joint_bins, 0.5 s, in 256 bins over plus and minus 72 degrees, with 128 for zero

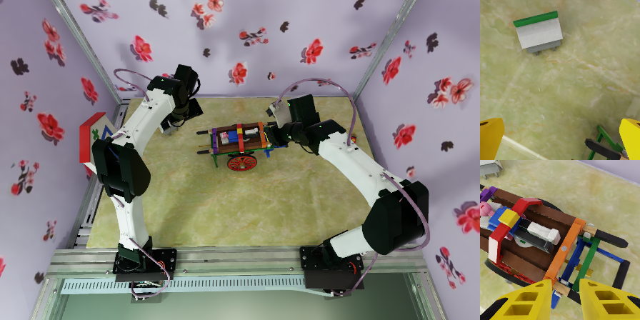R joints 23 86 71 -31 -10 -7, 377 -123 207, 56 41 -72, 56 -83 -3, 22. L joints -20 118 115 -68 -19 -46, 458 204 187, 39 20 -90, 49 -87 2, 93. Camera -106 -5 847, 50 -1 -86, -1 -100 0

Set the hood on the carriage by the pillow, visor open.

117 134 131 129 100 106 60 135 140 125 146 118 121 255
